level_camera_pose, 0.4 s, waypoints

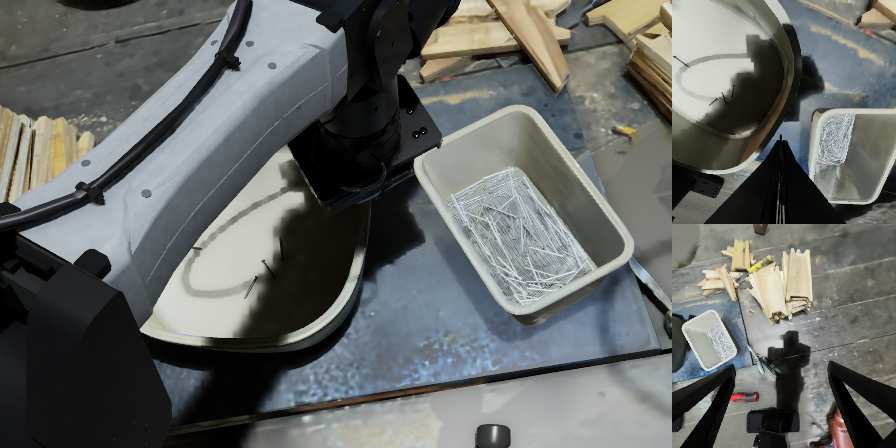R 288 403 251, 2 88 48, 100 1 -6, 98. L -72 583 318, -6 99 10, 89 1 45, 3. Camera 719, -15 89 43, 99 17 0
R572601313502588548600501494098 L482646330494599510589501545003

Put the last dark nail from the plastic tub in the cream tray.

L458657336491598518592501540000
